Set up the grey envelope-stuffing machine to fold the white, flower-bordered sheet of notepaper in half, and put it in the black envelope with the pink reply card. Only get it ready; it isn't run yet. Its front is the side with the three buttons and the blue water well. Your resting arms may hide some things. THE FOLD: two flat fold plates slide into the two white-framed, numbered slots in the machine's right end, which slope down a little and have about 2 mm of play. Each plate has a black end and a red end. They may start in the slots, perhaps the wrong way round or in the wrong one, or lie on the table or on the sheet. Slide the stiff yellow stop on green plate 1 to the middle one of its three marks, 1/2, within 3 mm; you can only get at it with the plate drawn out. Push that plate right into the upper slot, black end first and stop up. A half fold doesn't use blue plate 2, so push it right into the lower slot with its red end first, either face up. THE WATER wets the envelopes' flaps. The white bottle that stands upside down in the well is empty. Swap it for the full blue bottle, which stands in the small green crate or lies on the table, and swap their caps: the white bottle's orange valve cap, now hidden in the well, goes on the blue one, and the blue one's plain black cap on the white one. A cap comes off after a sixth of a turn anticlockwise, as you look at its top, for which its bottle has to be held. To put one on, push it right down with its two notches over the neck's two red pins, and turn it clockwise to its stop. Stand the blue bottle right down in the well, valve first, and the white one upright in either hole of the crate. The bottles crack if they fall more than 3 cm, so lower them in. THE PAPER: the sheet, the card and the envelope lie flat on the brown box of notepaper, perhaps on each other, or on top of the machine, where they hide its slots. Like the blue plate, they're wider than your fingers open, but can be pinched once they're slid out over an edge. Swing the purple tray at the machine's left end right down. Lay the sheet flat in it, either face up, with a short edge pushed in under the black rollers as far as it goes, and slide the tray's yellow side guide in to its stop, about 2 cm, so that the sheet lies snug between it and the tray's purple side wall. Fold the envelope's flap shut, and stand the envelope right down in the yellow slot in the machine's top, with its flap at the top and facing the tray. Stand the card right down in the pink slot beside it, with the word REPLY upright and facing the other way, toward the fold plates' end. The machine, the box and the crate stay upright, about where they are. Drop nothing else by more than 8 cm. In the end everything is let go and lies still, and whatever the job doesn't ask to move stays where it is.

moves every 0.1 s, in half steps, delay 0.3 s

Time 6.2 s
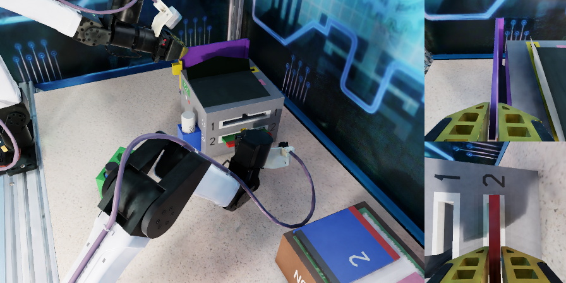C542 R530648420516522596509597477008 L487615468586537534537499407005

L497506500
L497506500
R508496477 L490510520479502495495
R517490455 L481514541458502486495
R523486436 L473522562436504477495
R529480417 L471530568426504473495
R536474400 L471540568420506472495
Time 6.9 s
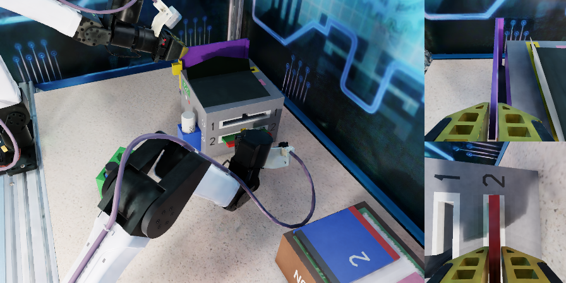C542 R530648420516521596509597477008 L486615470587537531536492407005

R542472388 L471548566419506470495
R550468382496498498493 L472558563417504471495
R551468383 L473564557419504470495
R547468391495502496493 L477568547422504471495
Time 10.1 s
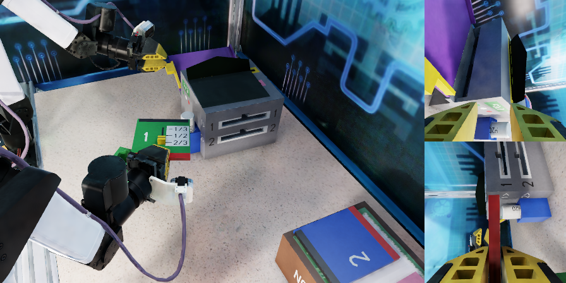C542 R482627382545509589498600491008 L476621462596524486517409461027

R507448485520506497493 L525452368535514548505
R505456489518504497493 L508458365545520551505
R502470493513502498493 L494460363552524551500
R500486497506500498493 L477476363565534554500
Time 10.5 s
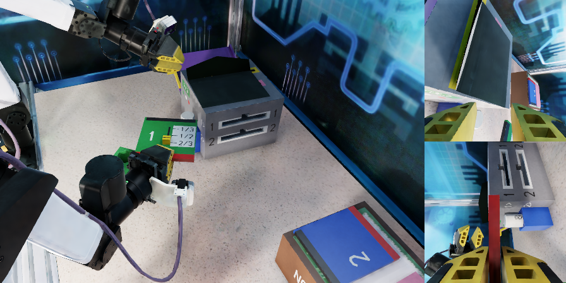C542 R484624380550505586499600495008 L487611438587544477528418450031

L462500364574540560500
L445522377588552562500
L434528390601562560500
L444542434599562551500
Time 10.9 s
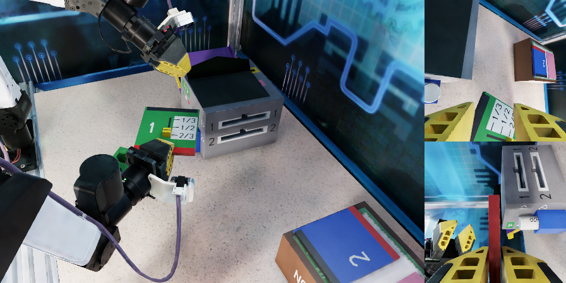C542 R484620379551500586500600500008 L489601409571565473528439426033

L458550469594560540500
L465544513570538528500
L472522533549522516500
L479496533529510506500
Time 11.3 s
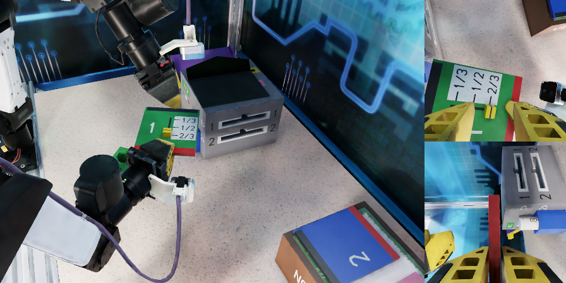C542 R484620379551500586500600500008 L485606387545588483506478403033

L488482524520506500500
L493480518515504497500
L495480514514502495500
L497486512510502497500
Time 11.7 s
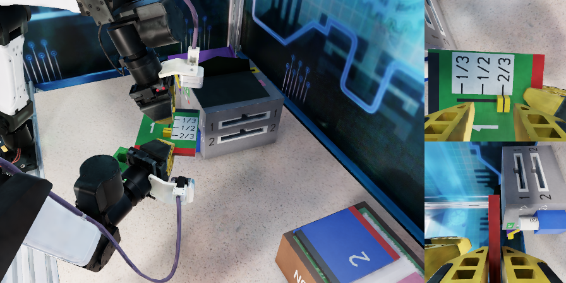C542 R484620379551500586500600500008 L482611389537593493499493400033

L497488510506500498500
L498490504
hold
hold
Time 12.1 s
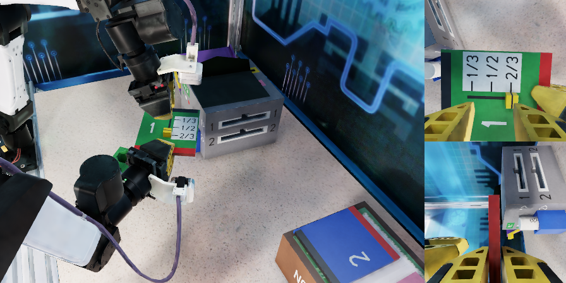C542 R484620379551500586500600500008 L482609392538593498498499400033

hold
hold
hold
hold
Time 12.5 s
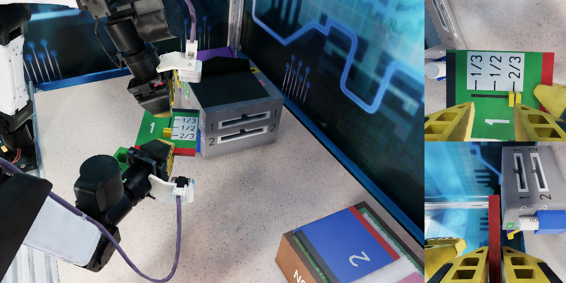C542 R484620379551500586500600500008 L482609392538593499498500400033

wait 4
L500512483500502500495
L498526467500504500495
L497540462501504502494
L501552467
L508552484
L515548494499496496500
L516530498498494491500
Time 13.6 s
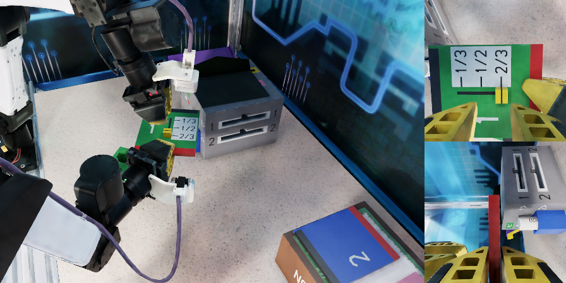C542 R484620379551500586500600500008 L480613387535594498494500400027

L516510498497496490500
L516498498497496490500
R500496503 L513492498497496490500
R500494503 L512494499498496491500
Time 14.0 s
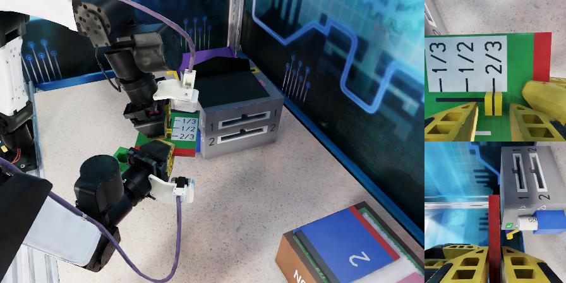C542 R484621379551501586500600499008 L480620386533594499494501400027

R500496503 L509494498497496492500
R500494503 L507494500497496492500
R500494503 L504496499
R500494503 L502496499
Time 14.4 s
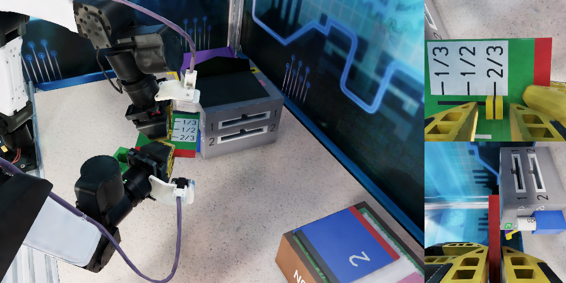C542 R484621379551501586500600499008 L481619386535594499495501400027

R500496503
R500496503
R501496502
R501496502
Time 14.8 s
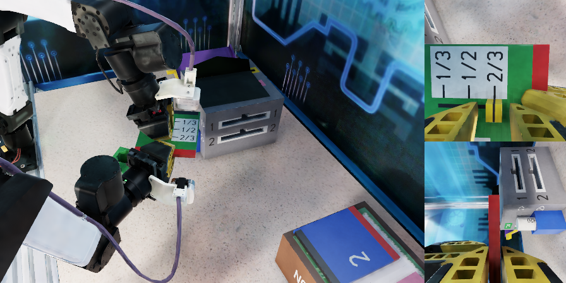C542 R484621379551501586500600499008 L482619386538593498496500400027

R500496503
R500496503 L498500501501502502473
R500496503 L498500501501500502473
R501496502 L498500501501500502487
R501496502 L498500501501500502487
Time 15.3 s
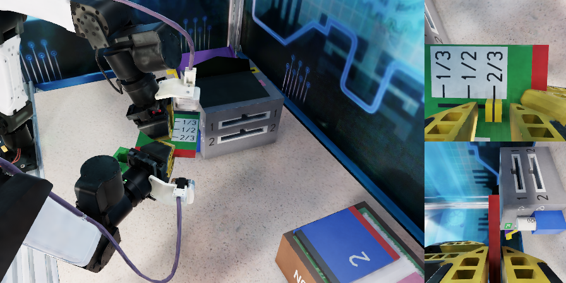C542 R484621379551501586500600499008 L482619386538593498496500400014

R500496503 L498500501501500502487
R500496503
R498496501
R501496502 L500500510
R501496502 L499500518
R501496502 L501500524
R498496501 L499500526
L498502528
L499504533
L499506536
L499506536
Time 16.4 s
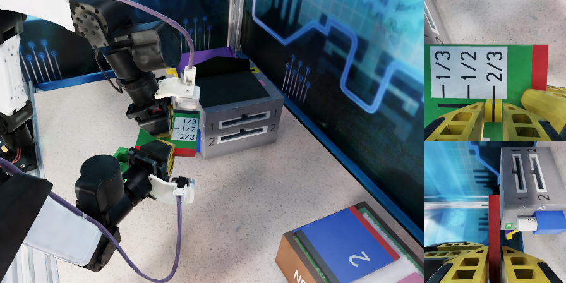C542 R484620379551500586500600499008 L482618387538592498496500400014

L498506528
L499506523
L499506518
L497506517
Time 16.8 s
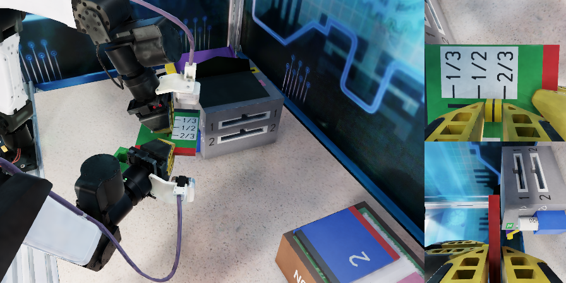C542 R484620379551500586500600500008 L482618389538592499496500400014

L497506517
L497506517
L498506514
R502502496 L499506506
L498506501
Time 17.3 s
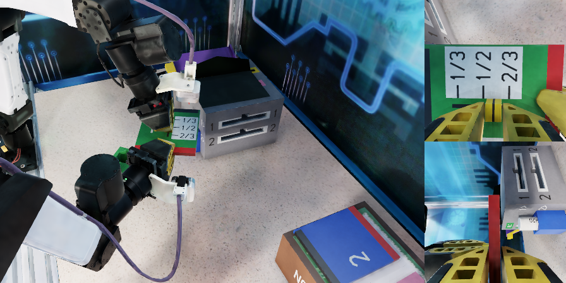C542 R484620379551500586500600500008 L482618391538592499496500400014

L499506498
L499506498
L499506498
L499504498
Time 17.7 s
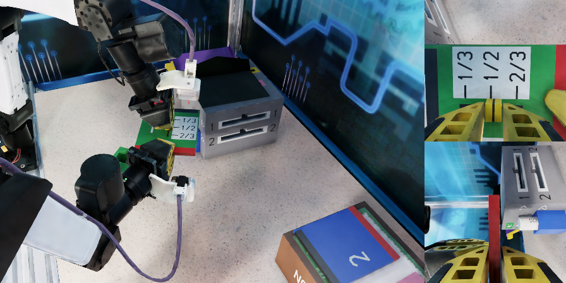C542 R484621379551500586500600500008 L482618392538592498496500400014

L500504500
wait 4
L500502503
L499502506
L499502506
L498502504
hold
hold
hold
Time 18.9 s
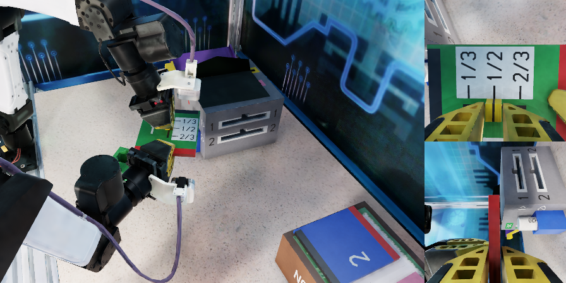C542 R484621379551500586500600500008 L482618392538593498496500400014

L498502501501500502521
L498502501501500502521
L498502501501500502517
hold
R500506503 L499500496
R500506503 L499500496
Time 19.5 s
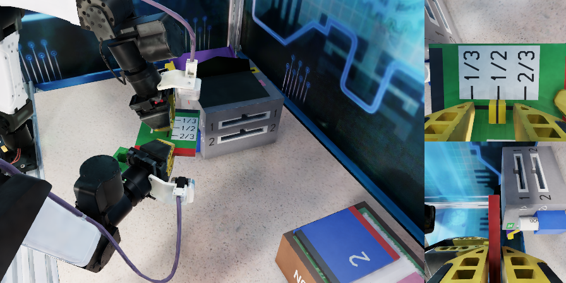C542 R484620379551499586500600501008 L482618393537593499495500400033

R500506503 L499500496
R500506503
R500506503 L499478498
R500504503 L500456500
R533502498498492501493 L502434499
R567500493497484500493 L508426497
R606498492497472500493 L504450532494496492500
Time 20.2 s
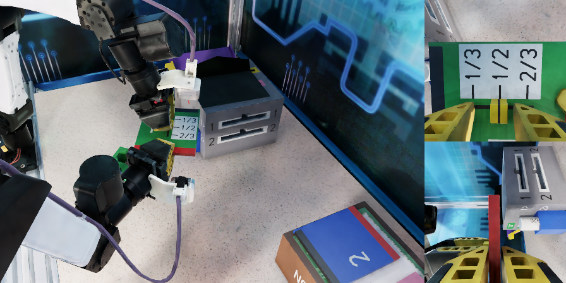C542 R484620379551499586500600501008 L481617394536593499495501400033

R616496499497460500493 L502472568488494487500
R610502521490448500493 L492478615482492471500
R596516533483440500493 L497448641475492446500
R583530553470438500493 L492420642479498421500
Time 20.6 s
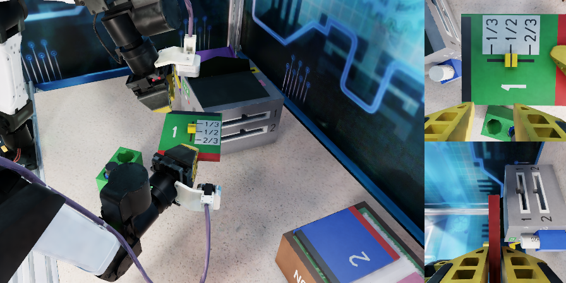C542 R503617373551497586502600503008 L481609397537593498497499400033

R580544565459440498493 L495408632486504406500
R573560573452444498493 L483418619504508400500
R569574574448450501493 L472426614517510398500
R550590565456462508493 L470430591527512406500
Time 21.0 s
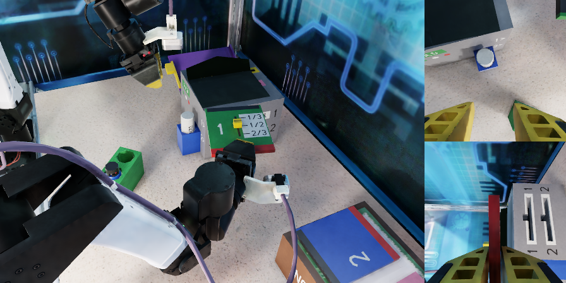C542 R525613377533500594507600497008 L471608425554584497510490401033

R535600554464470512493 L474424573537514411500
R521602546472478516493 L503420535532518432500
R520590545479482515493 L520424507526520451500
R510572537487486512493 L532428494520518463500
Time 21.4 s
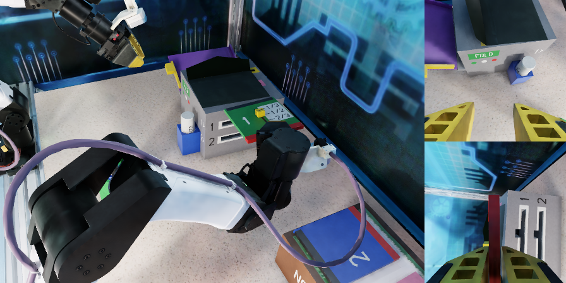C542 R538616389517515598514598483008 L459609445579561505514491401033

R499558533492488509493 L527442493514514472500
R489544523493490508493 L521450495512512476500
R487534519495490506493 L518456494511510477500
R487528517495490506493 L515460497509508481500
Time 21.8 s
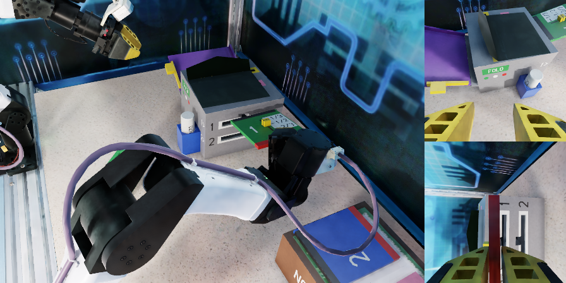C542 R542625393513521597511597477008 L460605447586551506509496400033

R489526515495490506493 L512468499507504485500
R488528514495490506493 L507476500505502489500
R488530514495490506493 L504484502504500492500
R488532511495492506493 L501492502
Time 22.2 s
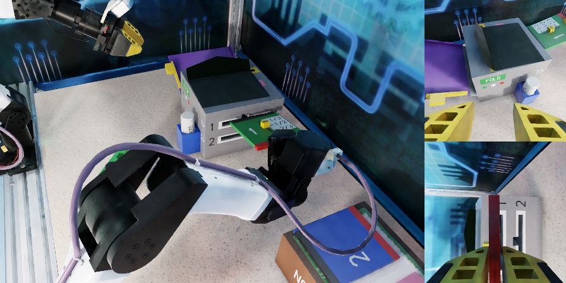C542 R542625394512521597511597477008 L462602446589545503504498400033

R490524507496494505493
R494510502 L498506501
L498508501
R503492500 L498506501
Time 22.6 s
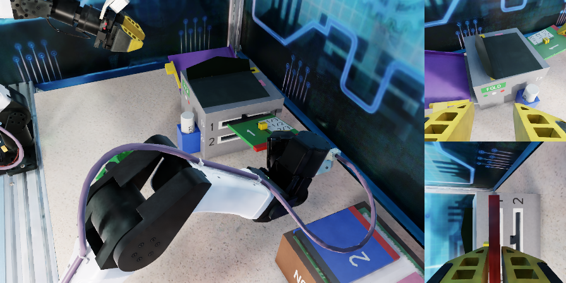C542 R541630396508524597509597475008 L462599446591541504504500400033

R503492500 L498504501
R503494500
R502496499
R502496499
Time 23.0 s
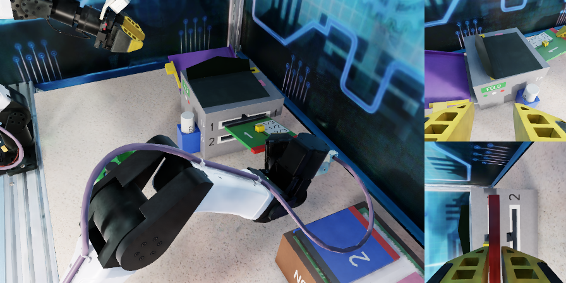C542 R540630396507524597509597475008 L462599446591541504504500400033

R502496499
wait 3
R498496497
R494496495
R494496495
R494496495
R494496495
R494496495
R494496495
R496490495
R499484498
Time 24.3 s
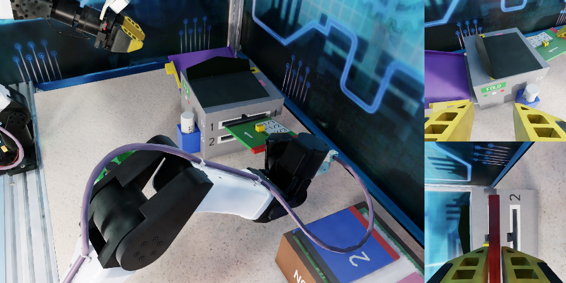C542 R540631396507524597509596475008 L462599446591541504504500400033

R500480497
R502480499
R500482500
R500486500
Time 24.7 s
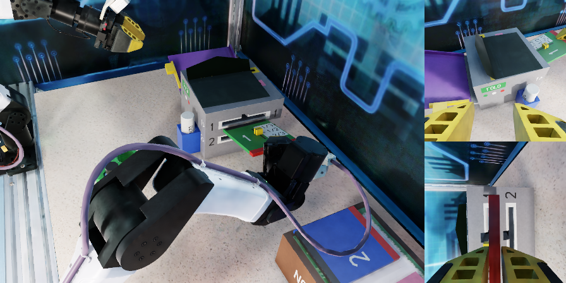C542 R540632395507525597508596475008 L462599446591541504504500400033

R502494499
hold
hold
R502504499
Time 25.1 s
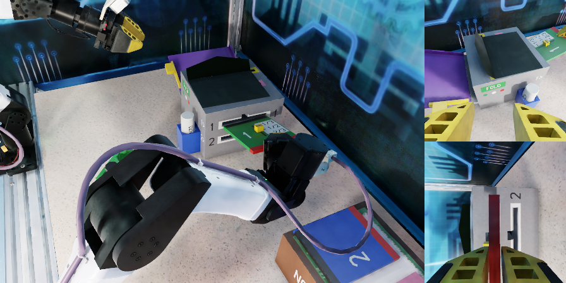C542 R539629395507523597510597476008 L462599446591541504504500400033

R502504499
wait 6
R495502504
R489502508498498501493
R487502512
R483502515500496500493
R479500518
R477500519500494500493
R482500516
R485498513
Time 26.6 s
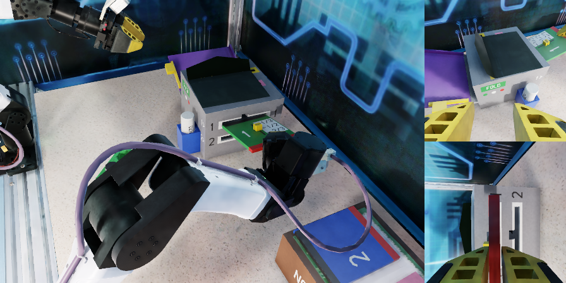C542 R538629396506523597510597476008 L462599446591542504504500400033

R485498513
R485498513
R485498513
R485498513
R487498512
R485498511
R492498506
R494498505
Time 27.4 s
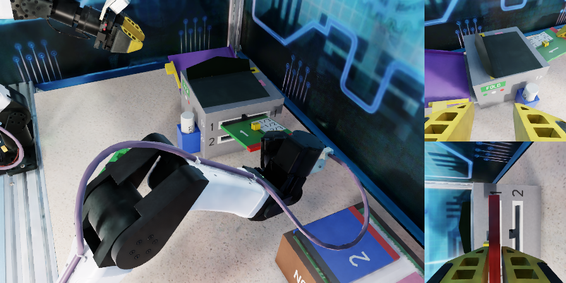C542 R537629397506524597510596476008 L462599446591542504504500400033

R494496505
R494496505
R494496505
R495496504
R495496504
R495498504
R495498504
R495498504
R495496504
R508498507502502499493
R520498510502504499493
R531500512502508499493
R542500516502510499493
R541502515503510498493
R539502513503512498493
R536502508503512498493
